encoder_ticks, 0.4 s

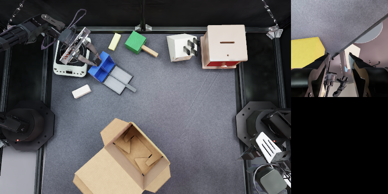R joints 41 -53 44 -5 69 6, -117 -305 234, -29 40 -87, -82 -58 0, 33. L joints 70 18 24 -63 85 134, 240 182 122, -51 -76 -40, 83 -56 0, 24. Camera -3 -1 857, 14 0 -99, 0 -100 0
2514,1440,2546,1986,2830,2114,33,2842,2248,2319,1328,3011,3570,24

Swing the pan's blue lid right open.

2518,1461,2541,1988,2831,2111,34,2880,2291,2317,1293,3075,3632,0
